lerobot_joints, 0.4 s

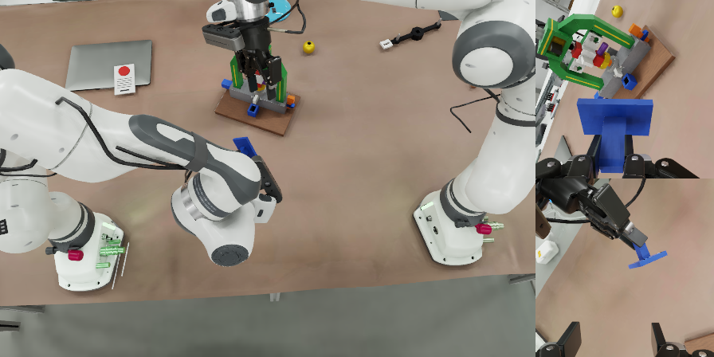R joints 44 21 16 -83 15 84 -71, 236 0 342, -45 -9 -89, 69 60 -41, 66. L joints -75 5 -26 -139 66 108 -76, 129 70 209, 85 -5 -53, -50 -38 -78, 23. Camera -315 14 1057, 41 -2 -91, -6 -100 -1
{"right_j1.pos": 43.9, "right_j2.pos": 20.9, "right_j3.pos": 15.5, "right_j4.pos": -82.7, "right_j5.pos": 15.1, "right_j6.pos": 83.7, "right_j7.pos": -71.2, "right_grip.pos": 75, "left_j1.pos": -75.3, "left_j2.pos": 4.6, "left_j3.pos": -25.6, "left_j4.pos": -139.3, "left_j5.pos": 66.2, "left_j6.pos": 108.4, "left_j7.pos": -76.2, "left_grip.pos": 26}

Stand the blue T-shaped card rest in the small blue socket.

{"right_j1.pos": 43.7, "right_j2.pos": 20.7, "right_j3.pos": 15.6, "right_j4.pos": -83.3, "right_j5.pos": 15.2, "right_j6.pos": 84.4, "right_j7.pos": -71.2, "right_grip.pos": 75, "left_j1.pos": -80.1, "left_j2.pos": 15.8, "left_j3.pos": -25.1, "left_j4.pos": -137.2, "left_j5.pos": 90.8, "left_j6.pos": 86.9, "left_j7.pos": -91.2, "left_grip.pos": 0}
